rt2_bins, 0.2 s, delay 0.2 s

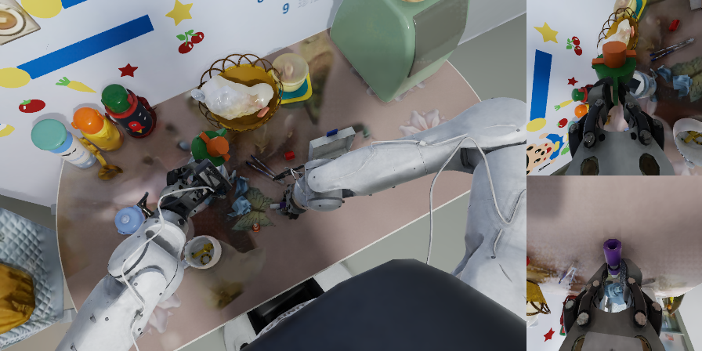R 305 -153 16, 13 23 -97, -86 52 1, 21. L 453 -2 250, 60 -61 -51, -74 -20 -64, 8. Camera 213 -20 914, 22 -14 -97, -54 -84 0

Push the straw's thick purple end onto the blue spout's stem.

0 129 128 149 127 125 133 255 128 129 129 125 132 128 255
